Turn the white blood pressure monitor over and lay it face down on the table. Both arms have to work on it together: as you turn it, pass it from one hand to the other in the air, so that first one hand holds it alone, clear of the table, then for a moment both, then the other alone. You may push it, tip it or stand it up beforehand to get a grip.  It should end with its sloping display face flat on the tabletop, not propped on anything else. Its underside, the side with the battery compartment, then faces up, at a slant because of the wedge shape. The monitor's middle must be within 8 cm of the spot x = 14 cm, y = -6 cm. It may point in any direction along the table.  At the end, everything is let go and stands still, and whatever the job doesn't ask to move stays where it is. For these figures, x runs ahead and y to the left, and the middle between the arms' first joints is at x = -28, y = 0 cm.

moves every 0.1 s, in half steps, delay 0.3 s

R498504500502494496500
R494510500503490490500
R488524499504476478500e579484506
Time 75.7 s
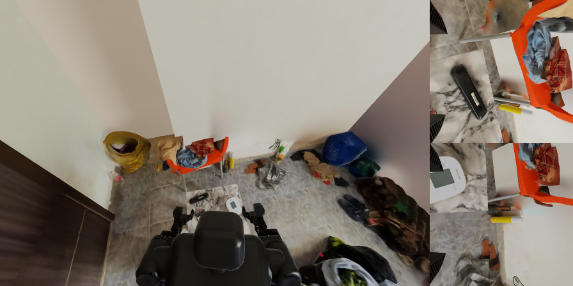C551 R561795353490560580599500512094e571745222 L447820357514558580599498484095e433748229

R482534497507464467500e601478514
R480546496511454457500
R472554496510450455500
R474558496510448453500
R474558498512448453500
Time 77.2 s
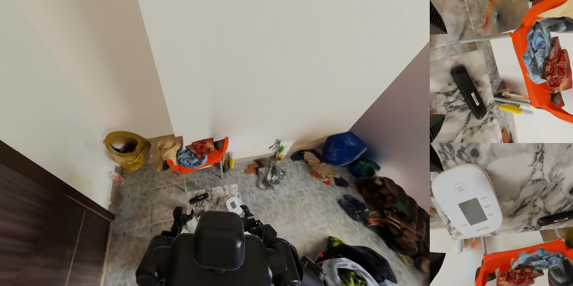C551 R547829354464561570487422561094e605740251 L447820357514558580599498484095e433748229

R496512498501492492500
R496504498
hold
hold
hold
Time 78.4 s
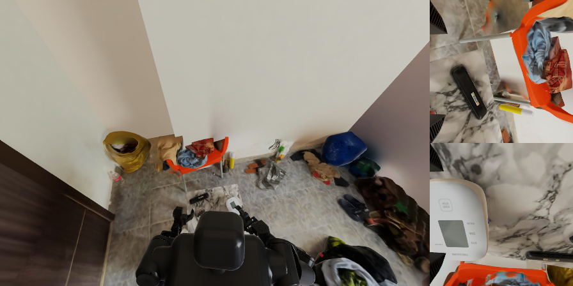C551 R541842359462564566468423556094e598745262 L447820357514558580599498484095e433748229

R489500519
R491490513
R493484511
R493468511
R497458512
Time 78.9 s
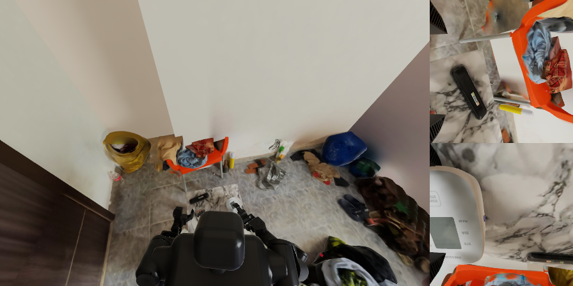C551 R539843363462565566468424556094e594747266 L447820357514558580599498484095e433748229

R492444521
R486436527
R481432534
R481436538
R476440548
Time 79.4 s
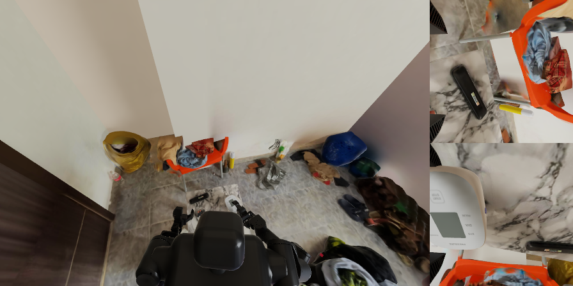C551 R536833367462565566467424556094e597746266 L447820357514558580599498484095e433748229

R474444554498500500500
R467452561492500497500
R465458565487500493500
R463472565479500488500
R465484563473500484500
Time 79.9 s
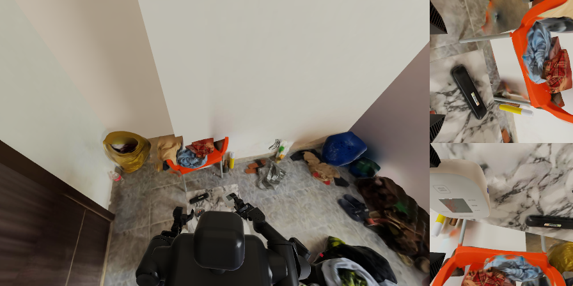C551 R531821377463568563466427559094e595745273 L447820357514558580599498484095e433748229

R467492559471500482500
R472500552471500482500
R488516523468500480500
R504530500466500481500
R511534489471500482500
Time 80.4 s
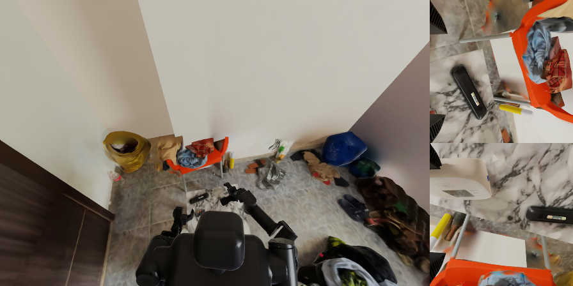C551 R522818391474586544457449575094e584744292 L447820357514558580599498484095e433748229

R509526491477500486500
R504516494485500491500
R504510496492500495500
R502504496
hold
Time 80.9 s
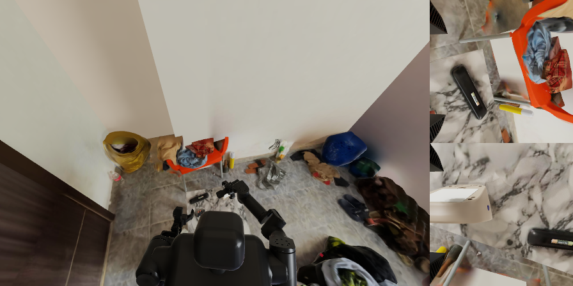C551 R524825390487597523451474583094e574740304 L447820357514558580599498484095e433748229

hold
hold
R498502500498502502460
R500504502498502502460
R502504504500504502460 Le464496505
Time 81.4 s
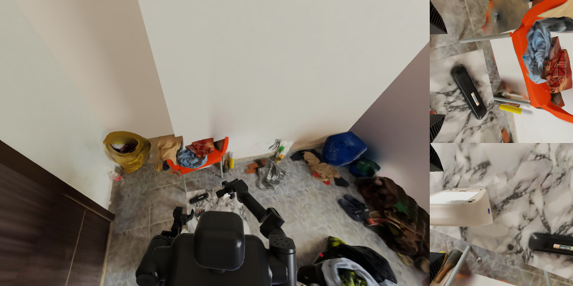C551 R524825389488597521451476584094e573740305 L447820357514558580599498484095e432748229

R500502504500504502460 Le452494508
R498502500498502502460 L518496497500508502500
R500502500498502502460 L538488497502512500500
R502500502500502500465 L574474494504522502500
R502500502500502500467e509492507 L602466490506532502500e455492514
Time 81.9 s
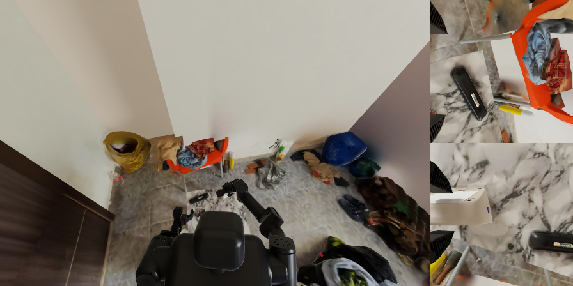C551 R524826389487597520453476585042e572740305 L447820357514558580599498484095e427748230

R500494500500500500467e513490507 L621462486506538502500e450494524
R502488498500498500467 L623460488506540504500
R501470488494494506490 L632462490506540502500
R502454480489492511490 L630466490508540501500
R507448465483488519490 L630472490508542501500
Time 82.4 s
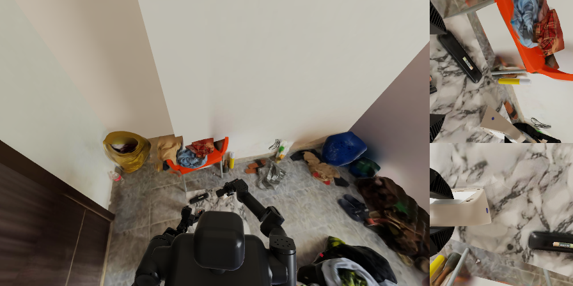C551 R524826389487597519454477585034e575738306 L472812354535555576590502457095e419747235

R504446454478482526490 L629476488506542502500
R512456445472480528490 L616488501506534502500
R510464445472480528490 L605500510506528502500
R512472451474484524490 L582520528504516502500
R512478455476486522490 L565532541502506500500
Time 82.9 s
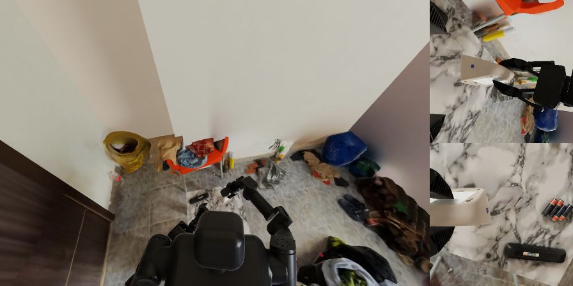C551 R524814376467595497445484582034e582736306 L504806351559552562570506429095e420751246

R508484473485490517490 L547534540
R505490486491494511490 L537528533
R500492496496498504490 L522518522
R498494502 L515510515e500502530
R498494504 L507504508e492500523
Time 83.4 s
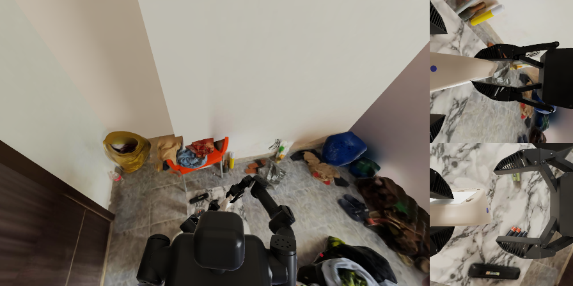C551 R526810366454585475437489577034e584734307 L519813359563551559565507424095e428756258

R500496502
hold
hold
hold
hold
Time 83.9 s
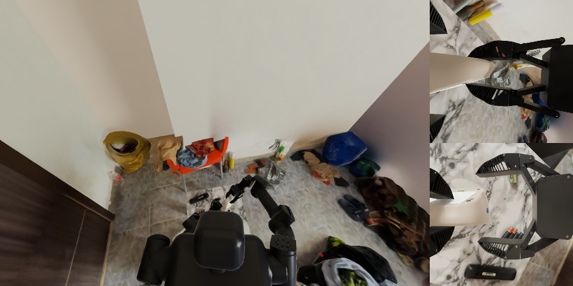C551 R526809366454585476438488577034e584734308 L521814361563551559565507424095e430756262

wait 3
L500504502500500500460
L500510504500500500460
L500510504500500500460
L502504502500500500460
L504500500500500500460e491498513
L502500502500500500460e491498511
L500500502500500500460
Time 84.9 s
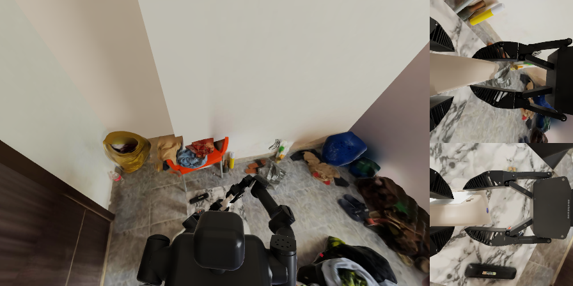C551 R526809366454585476438488577034e584734308 L521815361563551558565507424054e429756263

L500500500500500500460
hold
R500500500500500500540
R500498500500500500540
R508488503500500500540
R517480507500500498540 L502494502
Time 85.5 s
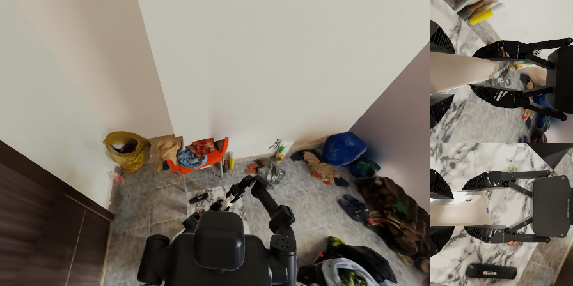C551 R526809366453585476438488578036e585733308 L521816361563551559565507424053e428756265

R533458515500502498526 L502496502e489498511
R542436521500502498516 L502496502e487496513
R558432520502502498507 L502494504498498496490
R563434513 L502494504493494491490
R571444504 L500494506482484481490
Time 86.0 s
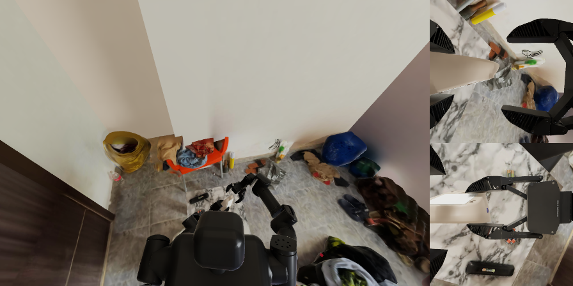C551 R531800368453585475438489578093e589731307 L521816361562552558565507424053e428756265

R570446502e554462494 L500496506472476474490
R554464500e544464499 L501500510465470467490
R540480501 L499500512461466463490e527504490
R516494499 L497508512459464463490e524504494
R510500499 L497514512461466463490
